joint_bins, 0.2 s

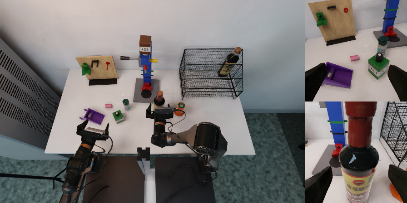R joints 73 105 -41 88 -67 -36, 283 -54 144, 94 -4 -35, -3 -100 3, 92. L joints -9 1 1 -4 22 9, 173 269 159, 93 -13 -35, -19 -97 -13, 100. Camera -110 0 965, 46 -2 -89, 0 -100 2

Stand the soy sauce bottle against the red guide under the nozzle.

125 131 127 125 129 130 235 128 128 128 128 128 128 255
